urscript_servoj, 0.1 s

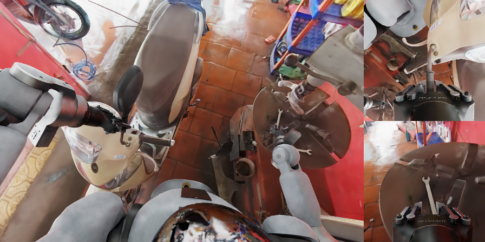R joints -83 46 29 111 70 -27 44, 484 -450 48, 71 -28 -64, -42 -91 -6, 31. L joints 44 80 -9 -128 65 -35 -58, 267 234 421, 20 -33 -92, 58 80 -16, 19. Camera 95 34 962, 36 4 -93, 12 -99 0
servoj([-1.4401, 0.7969, 0.5015, 1.9332, 1.2276, -0.4783, 0.7652]) # right
rq_move(176) # right
servoj([0.7622, 1.4004, -0.1613, -2.2426, 1.1362, -0.6090, -1.0038]) # left
rq_move(206) # left

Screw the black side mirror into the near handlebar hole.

rq_move(174) # right
servoj([0.7762, 1.3911, -0.1551, -2.2566, 1.1237, -0.5974, -0.9788]) # left
rq_move(255) # left
